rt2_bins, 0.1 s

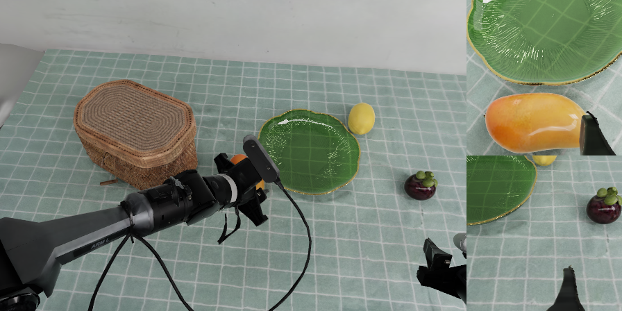R 218 -309 194, 82 2 -57, 2 -100 1, 56. L 344 -9 122, 55 -43 -72, -76 -61 -22, 31. Camera -14 3 739, 56 6 -82, 10 -99 0

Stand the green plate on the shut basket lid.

0 128 128 128 128 128 128 109 129 119 126 141 124 124 177
